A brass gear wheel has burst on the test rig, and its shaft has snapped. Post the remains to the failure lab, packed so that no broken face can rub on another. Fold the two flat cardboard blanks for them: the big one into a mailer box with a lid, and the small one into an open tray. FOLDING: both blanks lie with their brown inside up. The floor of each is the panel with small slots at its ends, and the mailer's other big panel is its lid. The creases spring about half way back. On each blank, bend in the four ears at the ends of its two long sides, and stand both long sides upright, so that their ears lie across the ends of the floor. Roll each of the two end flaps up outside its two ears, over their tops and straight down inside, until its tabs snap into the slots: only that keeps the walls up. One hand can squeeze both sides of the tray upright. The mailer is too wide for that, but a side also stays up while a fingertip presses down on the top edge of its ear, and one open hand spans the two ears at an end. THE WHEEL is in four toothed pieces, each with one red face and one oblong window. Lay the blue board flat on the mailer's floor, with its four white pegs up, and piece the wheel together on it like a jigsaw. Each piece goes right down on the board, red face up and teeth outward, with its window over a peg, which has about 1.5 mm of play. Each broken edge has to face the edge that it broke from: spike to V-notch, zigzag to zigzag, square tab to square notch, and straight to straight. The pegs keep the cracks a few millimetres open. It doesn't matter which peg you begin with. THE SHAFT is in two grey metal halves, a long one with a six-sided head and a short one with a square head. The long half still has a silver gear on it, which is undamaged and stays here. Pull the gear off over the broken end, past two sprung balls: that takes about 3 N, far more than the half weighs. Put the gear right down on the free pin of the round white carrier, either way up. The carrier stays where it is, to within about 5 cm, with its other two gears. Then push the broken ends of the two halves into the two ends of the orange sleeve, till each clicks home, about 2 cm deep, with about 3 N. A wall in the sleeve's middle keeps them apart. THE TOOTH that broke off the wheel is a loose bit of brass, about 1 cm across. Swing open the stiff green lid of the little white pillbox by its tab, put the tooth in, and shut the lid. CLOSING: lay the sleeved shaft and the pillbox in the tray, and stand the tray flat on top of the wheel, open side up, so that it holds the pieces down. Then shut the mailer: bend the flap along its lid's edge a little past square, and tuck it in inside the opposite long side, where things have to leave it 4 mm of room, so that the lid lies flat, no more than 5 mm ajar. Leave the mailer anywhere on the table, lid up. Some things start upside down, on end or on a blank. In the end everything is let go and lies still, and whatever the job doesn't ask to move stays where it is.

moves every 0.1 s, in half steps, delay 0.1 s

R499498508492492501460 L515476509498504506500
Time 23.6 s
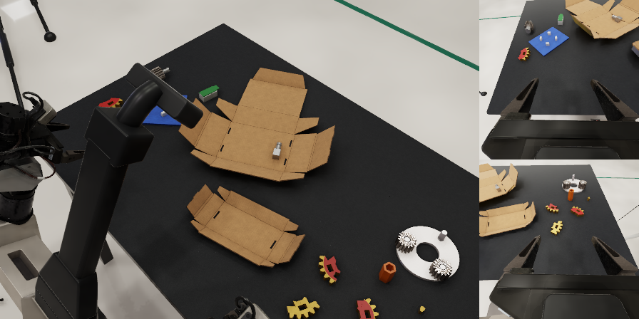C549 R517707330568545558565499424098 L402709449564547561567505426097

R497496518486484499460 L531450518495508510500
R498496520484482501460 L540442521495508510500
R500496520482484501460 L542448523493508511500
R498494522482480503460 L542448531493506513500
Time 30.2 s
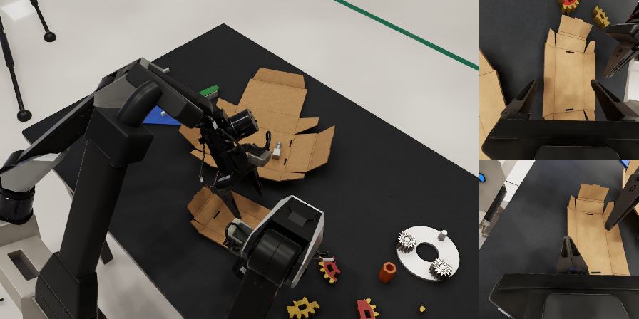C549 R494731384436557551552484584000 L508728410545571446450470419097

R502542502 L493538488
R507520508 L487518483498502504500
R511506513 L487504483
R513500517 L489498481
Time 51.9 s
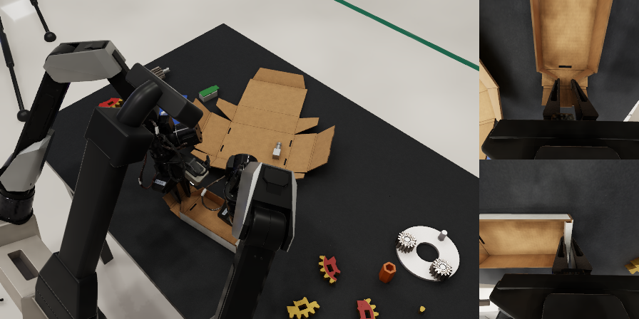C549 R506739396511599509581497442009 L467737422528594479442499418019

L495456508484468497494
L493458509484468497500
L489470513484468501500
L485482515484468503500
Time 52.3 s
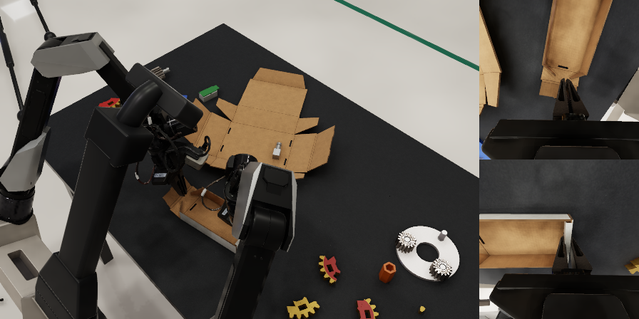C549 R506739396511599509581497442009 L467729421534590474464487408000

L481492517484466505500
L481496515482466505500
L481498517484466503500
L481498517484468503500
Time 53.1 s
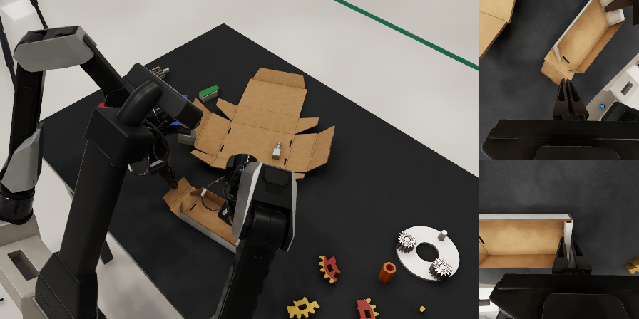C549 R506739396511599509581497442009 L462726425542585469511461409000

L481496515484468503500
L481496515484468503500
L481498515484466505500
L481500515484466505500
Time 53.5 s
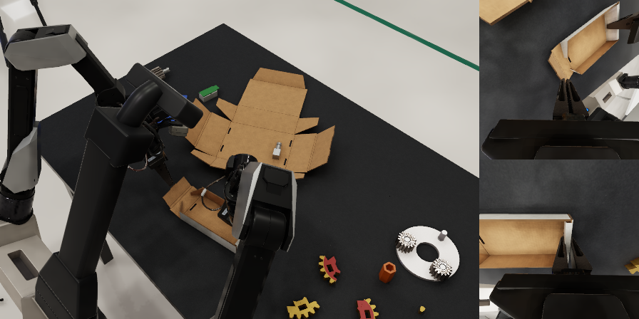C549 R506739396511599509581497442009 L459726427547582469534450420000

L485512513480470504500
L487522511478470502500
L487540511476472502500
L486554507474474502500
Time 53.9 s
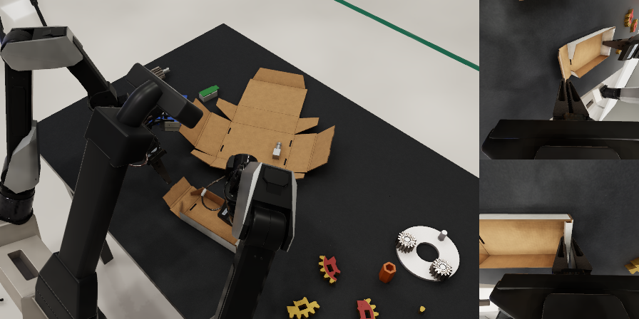C549 R506739396511599509581497442009 L458726429553578468548441436000

L504564494480480505500
L520566476488488507500
L524556472492494505500
L522538472500500498500
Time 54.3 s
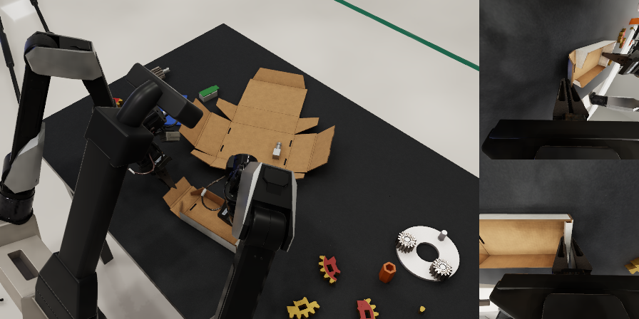C549 R506739396511599509581497442009 L461736427559572465556432453000

L524522474507502489500
L524500476512500501500
L518490479515496519500
L521478484520496523500
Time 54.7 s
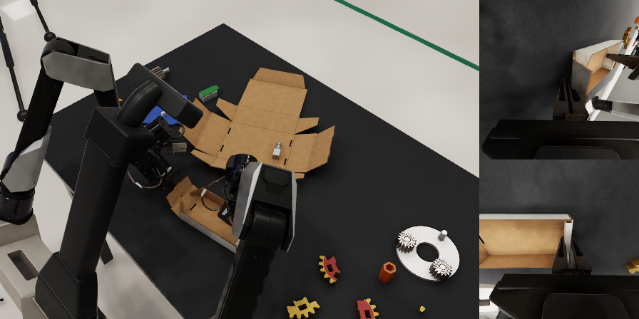C549 R506739396511599509581497442009 L465740423558575470558435450000

L521476488520498523500
L521480490520498525500
L521482490520496525500
L519482493520496525500
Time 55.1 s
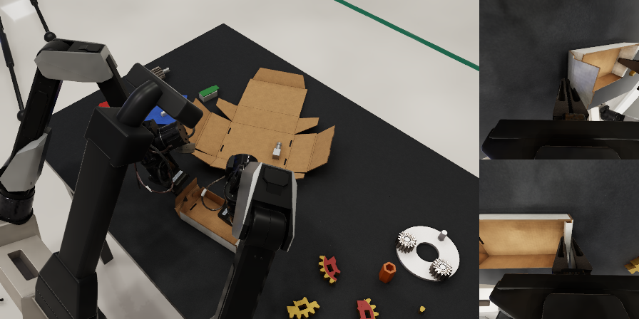C549 R506740396511599509581496442009 L467737421542589484570457444000

L514480493520496527500
L517470493518496523500
L519464489516498521500
L516478493509500511500
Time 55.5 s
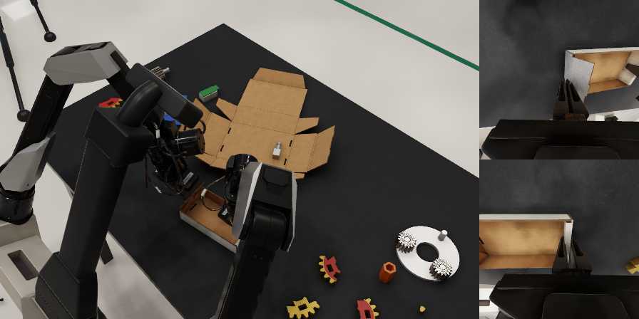C549 R506740396511599509581496442009 L469733421527596497578477442000

L512494495
L502504500
L500504502
L500504502
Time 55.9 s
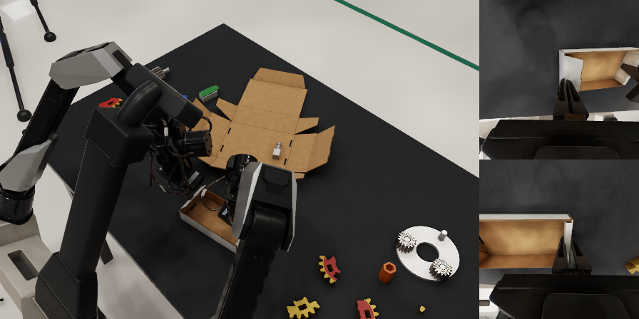C549 R506739396511599509581496442009 L471729419522597500579482441000

L500504502
hold
hold
hold
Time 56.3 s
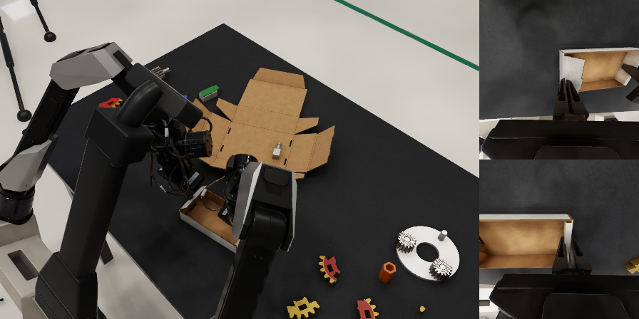C549 R506739396511599509581496442009 L471730419522598500579482441000

hold
L500500500502500502537
L500502500504500506537
L502500498502498504526
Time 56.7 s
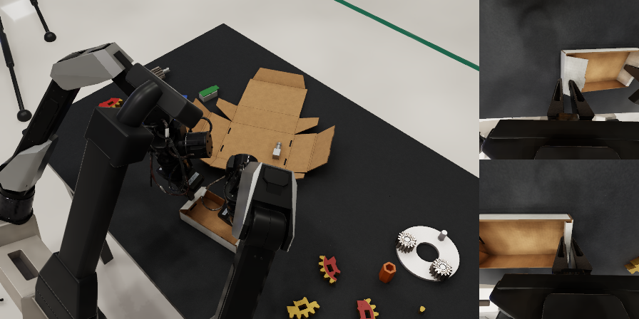C549 R506739396511599509581496442009 L471730420521598502579484441020

L502500496500500502507
L506510496
L510520493
L506528496
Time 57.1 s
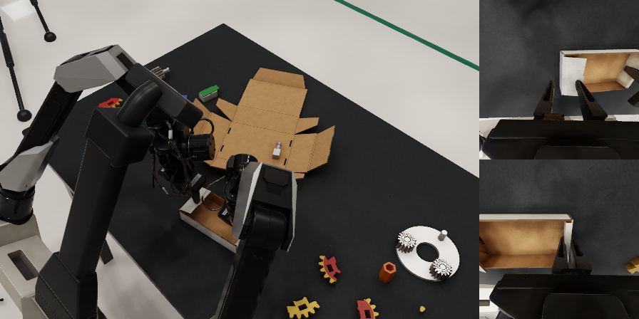C549 R506739396511599509581496442009 L472731419520598502580485441037

L502526498
L496524500
L494516500
L494514500
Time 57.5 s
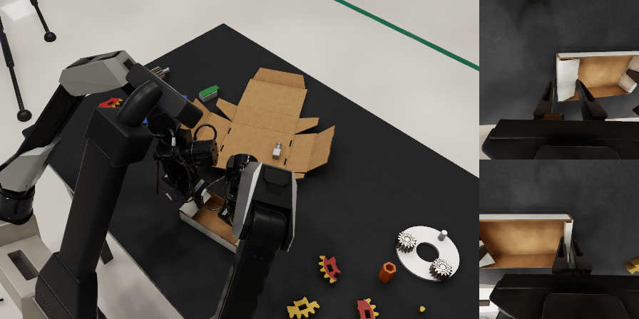C549 R506739396511599509581496442009 L473735418521598502580484442037

L494516500
L494518500
L494520502
L494514502
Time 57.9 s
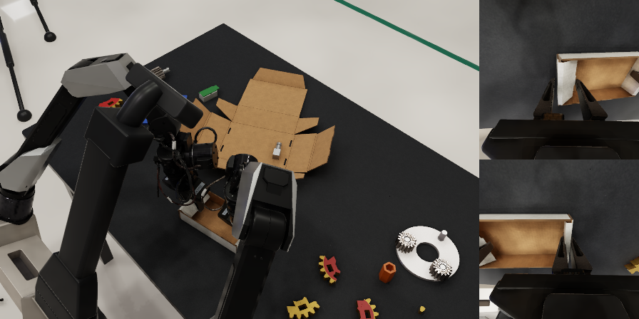C549 R506739396511599509581496442009 L473737418521598502580484442037

L492508503
L494502500
L496502500
L496500502
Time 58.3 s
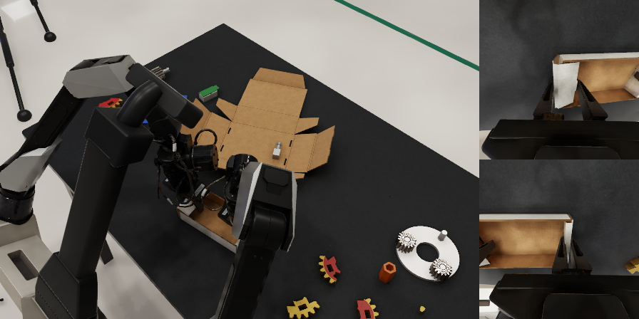C549 R506739396511599509581496442009 L473738418520598502580485441037

L496500500
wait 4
R500500502507500508523 L494500502502500504464
R500500502511500515523 L492498505504498506464
R504472498507496514516 L498498502504498504469
R504450494502494506500 L504496500502498500471
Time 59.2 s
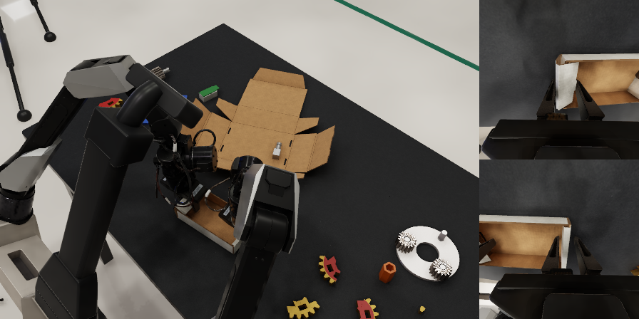C549 R505740396504599513582504442029 L471739419517599504580489441031

R502442502502494504500 L506498500500500498471
R500450502502494502500 L506498500500500498471
R502468502 L506498500
R504474498500488506500 L506498500
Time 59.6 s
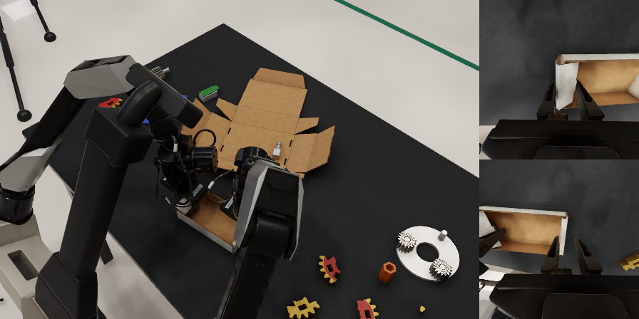C549 R506732396501599513583507445030 L471739419516599504580489441031

R506476494499482508500 L504498500
R510478493499486508500
R506482496500488506500
R508484495498486506500
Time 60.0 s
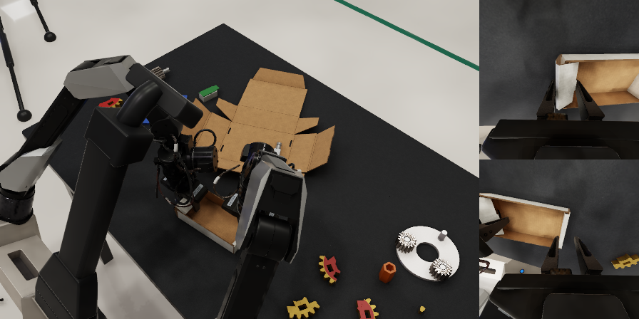C549 R506728395494599512588511454030 L471739419516599504580489441031

R506482494499484508500
R506482494499484508500
R504486494499486508500
R504492498498494504500
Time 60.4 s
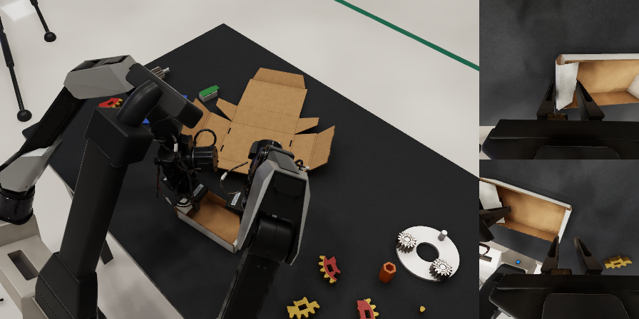C549 R506725394487599510592516465030 L471739419516599504580489441030

R504498500
hold
hold
hold
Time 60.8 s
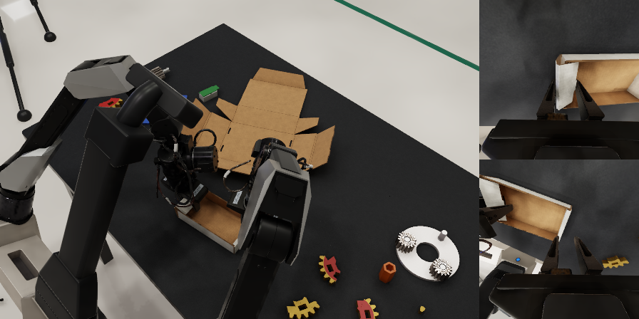C549 R507724394486598510593517467030 L471739419517599504580489441030

hold
hold
L500500500500500500508
hold
hold
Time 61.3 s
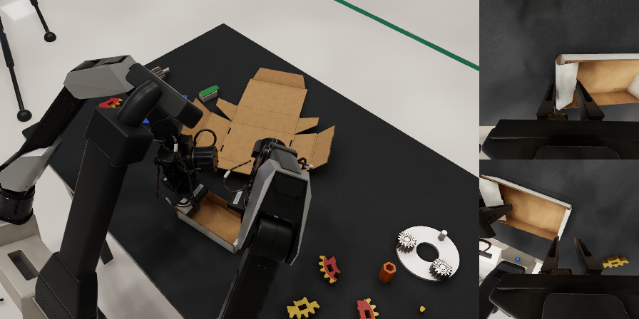C549 R507724394486598510593517467030 L471739419517599504580489441030

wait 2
L500502500
L500506500502498504500
L500508500
L500512498502500506500
L498510498
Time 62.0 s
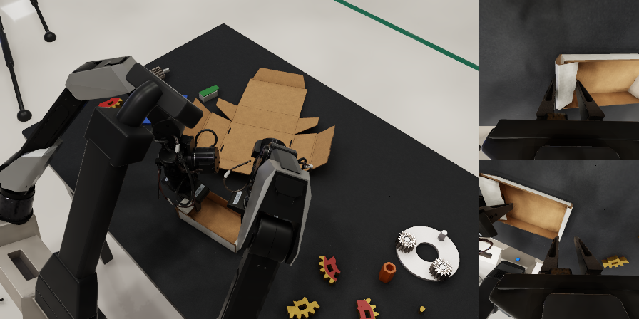C549 R507724394486598510593517467030 L472739419516599505581490442031

L498508498
L496506498
L496506498
L496506498
L498506498
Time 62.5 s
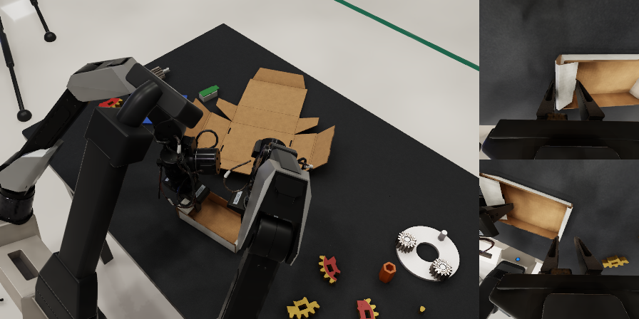C549 R507724394486598510593517467030 L472739419515599506581491442031

hold
hold
hold
hold
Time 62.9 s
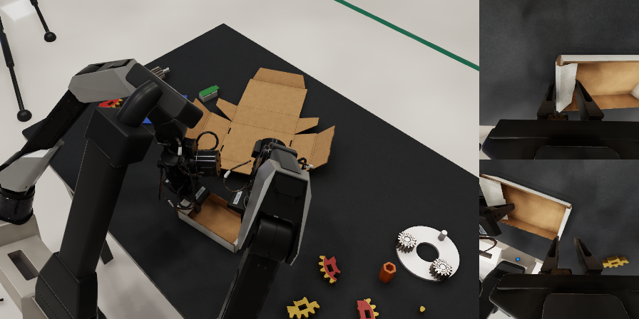C549 R507724394486598510593517467030 L472740419514599506581492441030

hold
R494508504501512492500
R491516509503524486500
R483520509503526484500
R486522507503528484500
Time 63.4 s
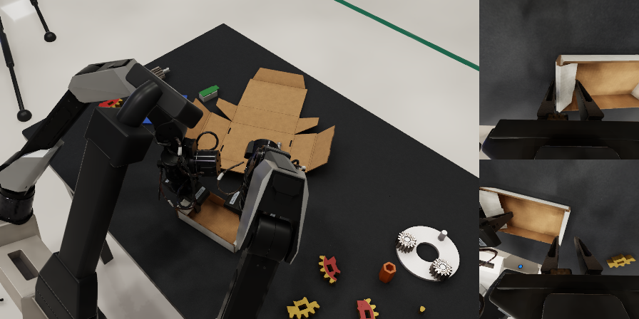C549 R506727395494599511589511456030 L472740419514599506581492441030

R486530507501522486500
R490536503499514490500
R492536501499510492500
R496530498498506494500
